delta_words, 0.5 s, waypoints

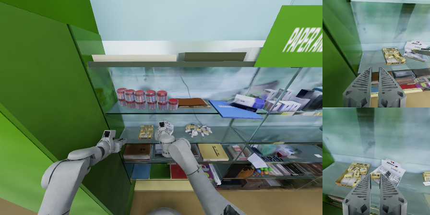R -16 544 563, -14 53 84, 98 -3 18, 34. L -280 540 461, 8 59 81, 100 0 -10, 25. Base. Camera 638, 0 50 87, 100 0 0

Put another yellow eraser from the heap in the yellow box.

R left 96 down 11 away 44 tipnear 2 ccw 3 close 5 L right 0 tipaway 0 open 1
